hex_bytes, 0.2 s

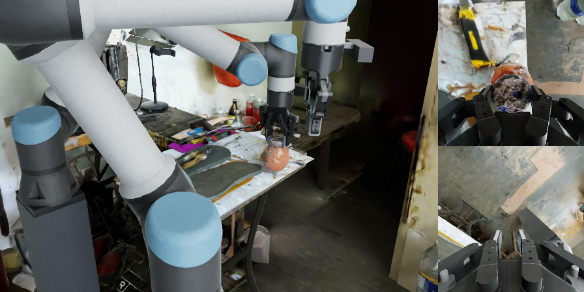R 182 292 771, -4 100 -1, -1 -1 -100, 26. L 171 488 1158, -1 100 0, 67 1 -74, 56. Camera 596, 0 40 92, 100 0 0

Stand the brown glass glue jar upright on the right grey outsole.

800800800800800800B0C800802788800800800CF4
